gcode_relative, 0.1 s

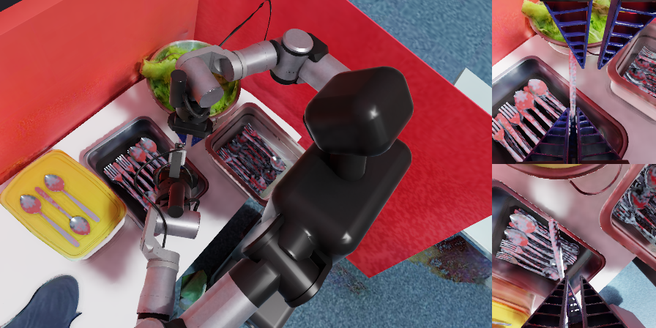R 364 54 211, -3 5 -100, -84 -54 0, 18. L 350 112 170, 48 -64 -60, -80 -60 0, 12. Camera 117 422 1176, 7 -41 -91, -75 -62 22

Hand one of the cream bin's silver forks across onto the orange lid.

T1 G91 G1 X2.2 Y0.8 Z19.9 A3.3 B2.2 C0.0 S59.6
T2 G91 G1 X11.7 Y21.7 Z6.2 A0.2 B0.0 C4.8 S0.0
